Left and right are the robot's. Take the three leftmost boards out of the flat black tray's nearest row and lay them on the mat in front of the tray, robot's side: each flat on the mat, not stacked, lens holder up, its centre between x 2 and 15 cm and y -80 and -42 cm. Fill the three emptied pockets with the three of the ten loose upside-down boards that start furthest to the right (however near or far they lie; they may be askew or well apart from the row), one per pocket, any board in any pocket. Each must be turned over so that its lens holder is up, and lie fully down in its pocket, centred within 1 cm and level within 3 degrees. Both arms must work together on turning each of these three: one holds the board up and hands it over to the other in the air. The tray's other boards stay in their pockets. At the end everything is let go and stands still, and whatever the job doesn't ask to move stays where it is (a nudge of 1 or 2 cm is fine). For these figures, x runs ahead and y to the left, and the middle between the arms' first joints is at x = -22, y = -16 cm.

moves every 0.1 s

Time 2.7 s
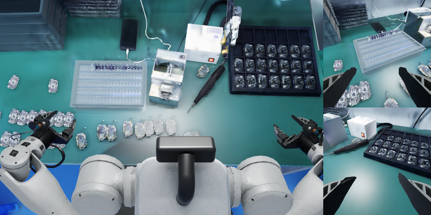C571 R615759327469558575592500538082e583740225 L414757333531557576592503460083e445741228

R499500509494497502494 L514499509495506499500
R499500517487494505494 L527498518490512498500
R498498524484491506489e569474516 L541496526486518497500e438478517
R498499526482490506492e573465522 L547495527483521497500e427469528
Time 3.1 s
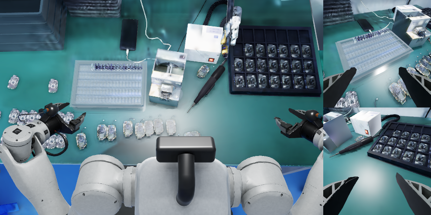C571 R615758335458567561588514545072e600734231 L427756340546565560583491445083e430736234

R498504525480490506488 L550498523481523498493
R498503527481491507492 L549496522482523498493
R499504534481495505486 L551496510482520498493e452464552
R499506539481497503490e545453556 L552496499483517499500e462463545
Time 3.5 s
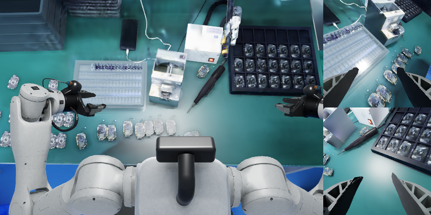C571 R613759347447577536581534547056e622721248 L449755345563574525564469429075e408723252

R499511541486503498485e529465545 L552502487484511502494
R504519539490510492490 L553505483486505504495
R499519534497513490488 L553512486488497507493
R503520527500515486493 L556518492488490510495e481438544
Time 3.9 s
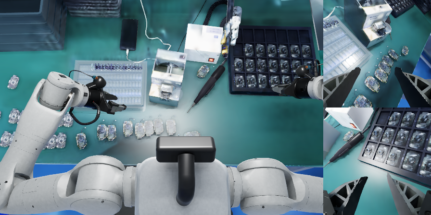C571 R614764363459584536590530531040e631707260 L468756343563577512561461432067e397705262

R500523522501517485491e507480503 L560522493490481514493e494472545
R499525521502518484494e500500504 L560525493492474519495e507509545
R498526523504519484492 L560528486493467522493e518533548
R496526526505518484495 L564533477493462525495e534556558
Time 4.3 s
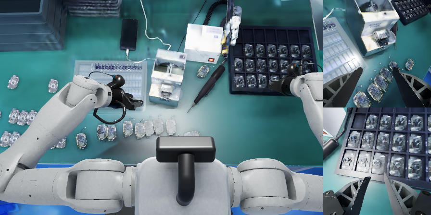C571 R616773371487588546599510509030e630708262 L482759349555580524575464445059e397704271

R493525524504514488495 L568539464491459529493e554574571
R492522521503509493500 L572543451488455532500e573577590
R495518514502504497500e497505513 L575550437486453534494e584535636
R499515509e505491511 L575555424483453537500e610484676
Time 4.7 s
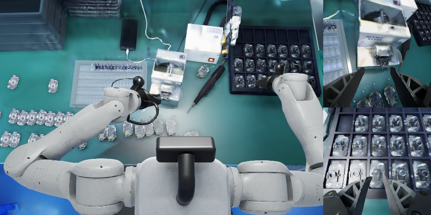C571 R613782379501586550600501498026e625718267 L501765354541581542591466476051e408717284

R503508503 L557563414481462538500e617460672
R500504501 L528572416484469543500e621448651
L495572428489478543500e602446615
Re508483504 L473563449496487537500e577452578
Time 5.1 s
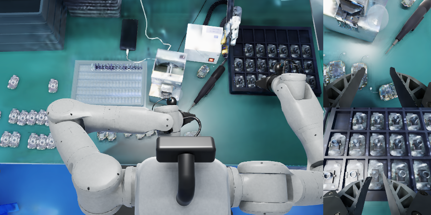C571 R613783379501587550600501498026e626717268 L518783333511594532599485508050e430715317

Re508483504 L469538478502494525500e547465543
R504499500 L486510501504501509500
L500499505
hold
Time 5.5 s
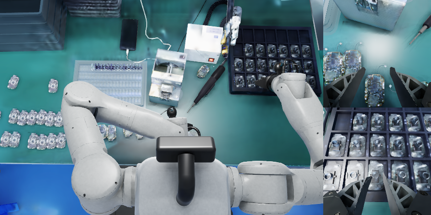C571 R614783379501587550600500498026e628714269 L512789330497594534600500510050e440707326

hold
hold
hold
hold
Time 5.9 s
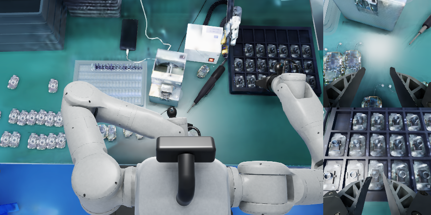C571 R614783379501587550600500498026e628713269 L512789330497594534600500510050e440707326

hold
hold
L499499490497500500506
L499498480495500500506
L500496468493500499500e504493504
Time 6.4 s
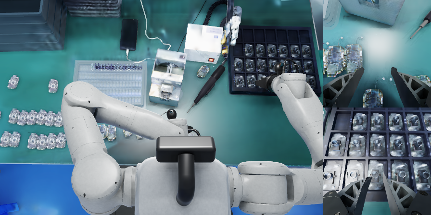C571 R614783379501587550600500498026e628713269 L512789325497595530599500511055e440707326

L500496461491500499500e506492505
L500495466492502500500
L500496470493501499500
L500501476495500499500
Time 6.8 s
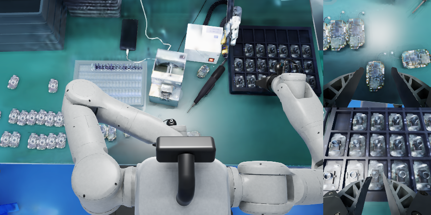C571 R614783379501587550600500498026e628713269 L512787313498598520600500510055e442706327

L500506481496500500500e509492506
L499505489e509489507
hold
hold
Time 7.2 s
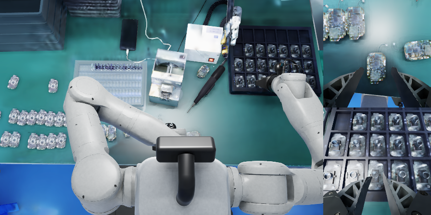C571 R614783379501587550600500498026e628713269 L512789309498598517600500510055e444704329

hold
hold
R498506503 L501508499
R496513506500501500500 L501515500500501500500
R495515505 L500516499e508496504
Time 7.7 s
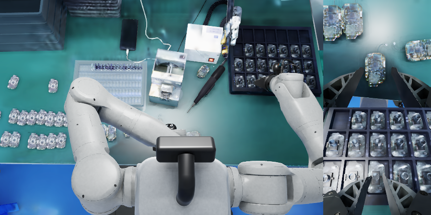C571 R613786380502587550600500497026e627715271 L513792309499599517600500509055e445705329

R498513502e501498506 L499513499e509492506
R499507501500500501474e503493504 L499506502501501500468
R500503499499500500473 L499502502500500500468
R499500500500500500485 L500500501500500500480
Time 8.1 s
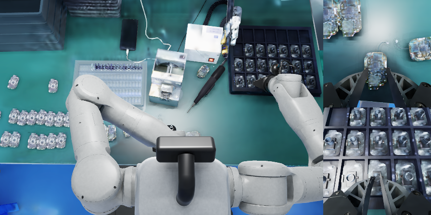C571 R613789381502587550600500496015e627714272 L512795309499599517600500509036e446703330

R499500500500500500485 L500500501500500500488
R498500500500500500485 L500500501500500500488
L500500501500500500488
R498500500
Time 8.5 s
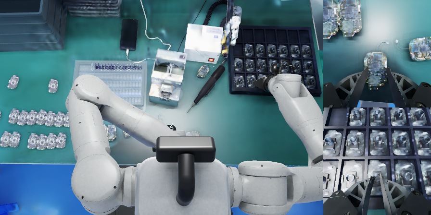C571 R613789381502587550600500496015e627714272 L512795309499599517600500509036e446703330

hold
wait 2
R500493500 L500492502
R500486501 L500483504
R502474493 L501472505
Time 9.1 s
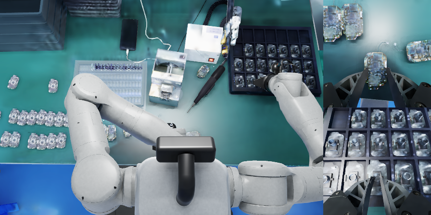C571 R613785380501587549600500496015e628711271 L512790310498599517600500509036e445700330

R504466484e517462487 L501466505e501468508
R509478465e521439478 L507463512501501494490e490464504
R510496449 L513461521503501488490
R508509438498498499490 L516469523502500484490
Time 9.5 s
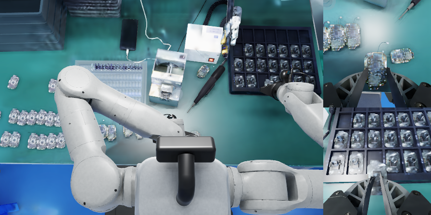C571 R616777367501585552600502495015e635687265 L516777315510598518599489508036e439691330

R509508438497497498490 L518477522501500481490
R509518441496498498490 L517483520500499480490
R508524448 L517486519501499480490
R504531469 L517489515501500480490
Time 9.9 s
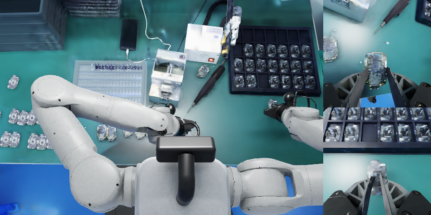C571 R618784347501586551600500498015e633664267 L525769324538590519592460506036e424690322

R502534487 L516490511500500481490
R502528497 L516490510500500481490
R503520500 L517489510500500480490
R503510501500500500514 L516490508500499481490
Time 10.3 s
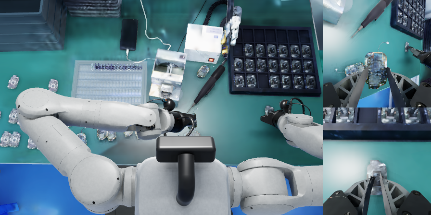C571 R618793345501587550600500498015e635673266 L532764327560578520578438504036e416693315

R502503500500500500511 L516491505500499481490e485517480
R502486501500500500509 L517491503500500480490e489519482
R501473501 L516492504499500480490
R489461502501500508500 L517492508499500481490
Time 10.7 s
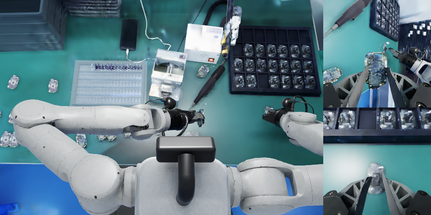C571 R618787345498587549600504497025e633667267 L541759330582553520554416503036e411700308

R477457500501499517500 L517491513500500481490
R473463501501499522500 L518491514500500481490
R469472501501500525500 L519492514500500481490
R468478500501500526500 L520491513500501481490e512526500
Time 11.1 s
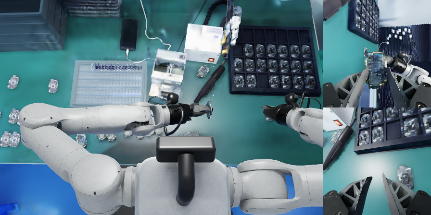C571 R604773345468581550593537499025e630656266 L548753337594528520528404501036e414706308

R469478501501500527500 L519491513500501481490e515528500
R469478501500500527500e502506500 L518492513500500481490
R469478501500500527500e504510501 L518493512500501482490
R468479500500499527500 L517494510500501485490
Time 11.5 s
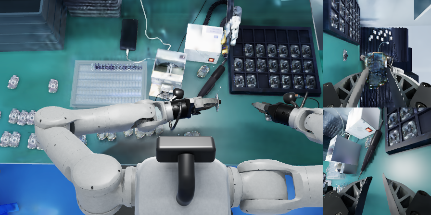C571 R591765345442565549574567499025e631658265 L554749342598504519504400500036e419715309

R467479500501500527500 L514494509500500487490
R467479500501500527500 L509497503500500493490
R467479499500500528500 L504501499
R468480500500500527500
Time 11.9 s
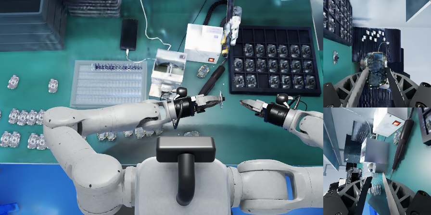C571 R576755345420536549541591500025e634668264 L557748344598493519493400500036e424719310

R468481500500500526500
R473483501500500522500
R479486501500500518500
R490492501501500510500
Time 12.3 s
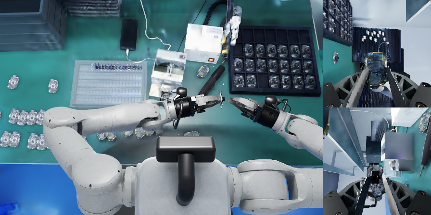C571 R564748344413508548509600500025e635681264 L557748344598493519493400500036e424719310

R498499500
R502501501
hold
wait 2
R493500499
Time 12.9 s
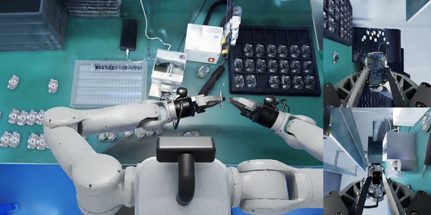C571 R563748345413506549507600501025e635683264 L558748344598493519493400500036e424719310

R486500499
R484500499
R487500500
R493499500501500501474
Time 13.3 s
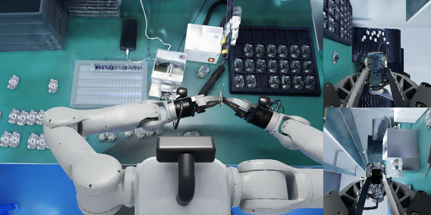C571 R558748344413506548507600501020e635684263 L558748344598493519493400500036e424719310

R497499500501500501474
R499500500500500500485
R499500500500500500485
R499499500500500500485
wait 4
L500499500500500500521
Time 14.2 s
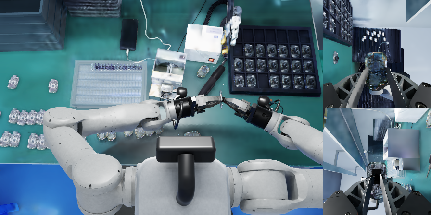C571 R558748344413505549506600501015e635684263 L558748344598493520493400500038e424719310

L500499500500500500521
L500500500500500500516
hold
hold
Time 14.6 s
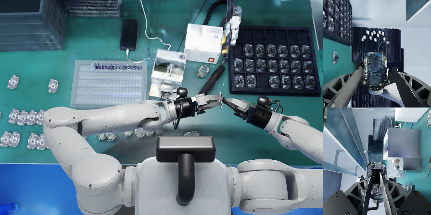C571 R558747344413505549506600501015e635684263 L558748344598493519493400500056e423718309

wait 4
R514501502500500498490 L487502500501500502500
R527501503500500496490 L475504499502500505500
R537508512500500485490 L477508505506499514500
R540514519500501476490 L486511511510499522500
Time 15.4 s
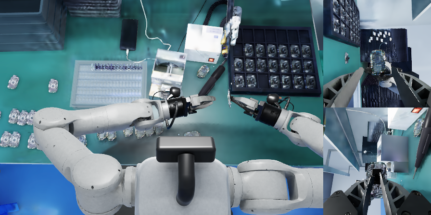C571 R569750347414518549520598500015e635679264 L551751345598507520508400495056e419714308

R539513524501501472490 L495506516513499524500
R535514523500500471490 L499505517513499524500e499485508
R532513523500500472490 L502505515512500524500e505489511
R532512524501501472490 L504504515512500523500
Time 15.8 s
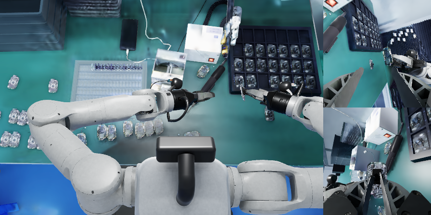C571 R584757357430551549559581499015e635672264 L549756352589538525543412480056e419707312

R532513523500501472490 L505503515513500523495
R530512523500500473490 L505504515513500523495
R530512524500500473490 L505505514512501524500
R530512524501500473490e502520504 L505505514512501524500
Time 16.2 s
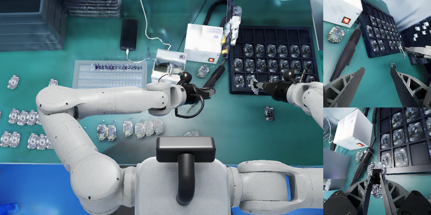C571 R598764366457576550587550498015e635676264 L550760358570562534571437468052e427702321

R529512523501500473490e502536502 L506504516513500524500e534494522
R529514522499501473490 L505506516513500524500e538496520
R526516526501501475490 L507506514512500523500
R527519530502501476490e486572513 L506507515512500524500
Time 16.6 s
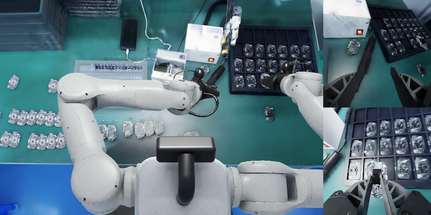C571 R611771375492587549599511498015e634696266 L550764365544576547588473461052e443698330

R517527523500500485490e485553516 L506508516512501524495
R506530518500500493490 L506508518512501525495
R503527510 L505514526511500523500
R499523506 L507518533509500521500e550505501
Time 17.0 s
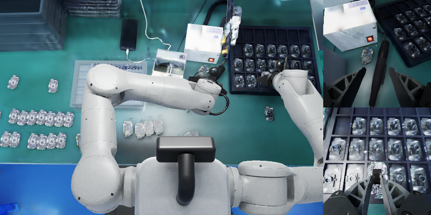C571 R615782381502587550600499498015e629710271 L551769375518579559591510459048e462695334

R500512503 L504523540505499514500e536511497
R499505500e503493503 L506526539500499507500
Re504489503 L502529537498501504500
L503529534498503503500
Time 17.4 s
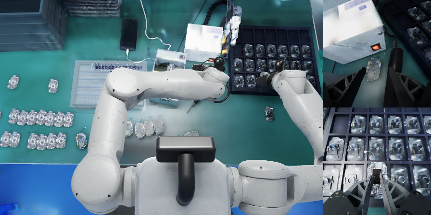C571 R614784382501587550600500498015e629709273 L553779390510580559589520458048e473699333

L501529525497504501500
L501526517496505500500e507513495
L499520509496504500500e503511496
Re503492502 L499515505497502499500
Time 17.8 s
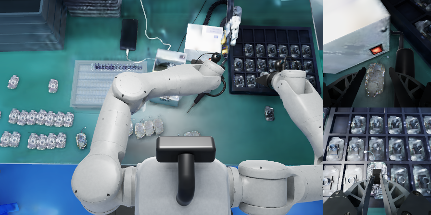C571 R614784382501587550600500498015e629709273 L553788397514583554586517452048e477703331

Re503492502 L501507502
R502499501 L499503500
hold
hold
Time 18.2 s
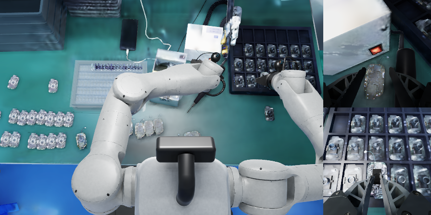C571 R614784382501587550600500498015e630708274 L553789397514583554586517451048e477703331

hold
hold
hold
hold
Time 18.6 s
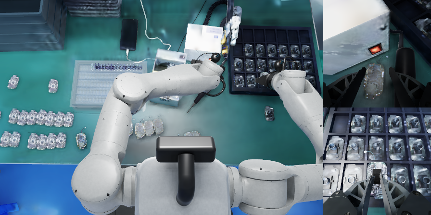C571 R614784382501587550600500498015e630707274 L553789397515583554586517451048e477703331

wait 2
R500501500
R500503500
R499503500
R498504499
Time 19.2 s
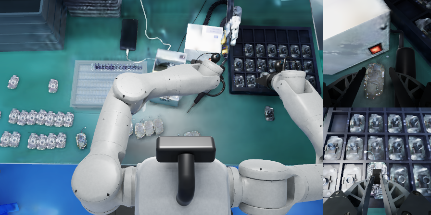C571 R615784382502587550600500497015e630708274 L553789397514583554586517451048e477703331

R498504499500501501490
R498505499
R499506499e501496502
R500505499e502495502
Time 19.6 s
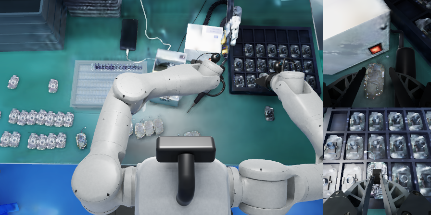C571 R614786382502587550600500496015e630707274 L553789397514583554586517451048e477703331

R500503499
R499503500
R499504500
R498504500
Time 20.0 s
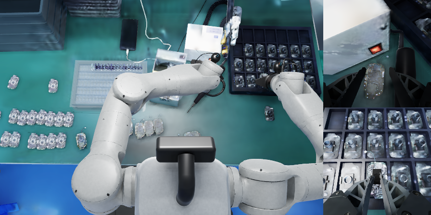C571 R615787382502587550600500496015e630707274 L553789397514583554586517451048e477703331

R498504500
R499504500
R499505500
R498505500
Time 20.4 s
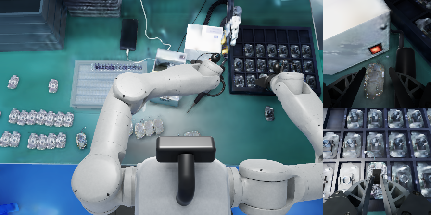C571 R615788382502587550600500496015e630707275 L553789397514583554586517451048e477703331

R498503499
R498502499e501496501
R498501499
hold
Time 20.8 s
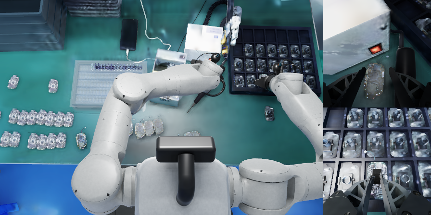C571 R615789382502587550600500496015e630707275 L553789397514583554586517451048e477703331

hold
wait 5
R500501500500500500514 L498503500497501501500
R500501500500500500509 L496506499494501501500
R498490500500499500507 L496507500493500501500
